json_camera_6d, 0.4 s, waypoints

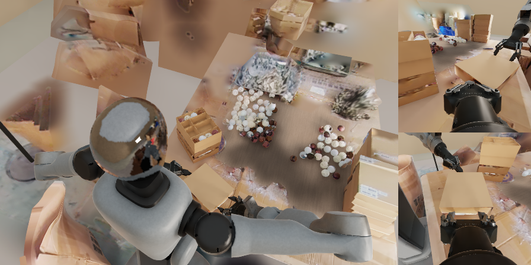R 115 331 1281, -51 -1 86, 74 -52 43, 71. L -37 210 1376, 89 28 35, 2 75 -66, 0. Camera 1273, 0 -62 -78
{"right": {"position": [0.115, 0.331, 1.281], "rotation": [-0.446, -0.851, -0.277, 0.736, -0.524, 0.429], "gripper": 0.071}, "left": {"position": [-0.037, 0.210, 1.376], "rotation": [0.449, -0.594, -0.668, 0.019, 0.753, -0.657], "gripper": 0.000}}

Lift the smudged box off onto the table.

{"right": {"position": [0.111, 0.335, 1.291], "rotation": [-0.439, -0.849, -0.292, 0.734, -0.527, 0.428], "gripper": 0.070}, "left": {"position": [-0.034, 0.223, 1.381], "rotation": [0.439, -0.599, -0.670, 0.003, 0.746, -0.666], "gripper": 0.000}}
